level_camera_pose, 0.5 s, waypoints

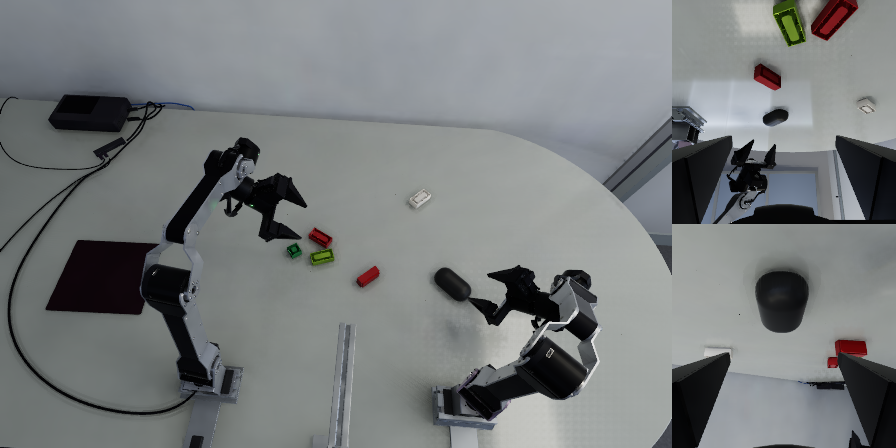R 383 857 352, -52 67 53, -71 1 -71, 87. L -68 739 469, 74 67 -7, 10 0 99, 87. Camera 955, 2 85 53, 100 -2 0
R596714338448567553429501429087 L483685367574567493510500599087

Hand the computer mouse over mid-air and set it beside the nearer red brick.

done
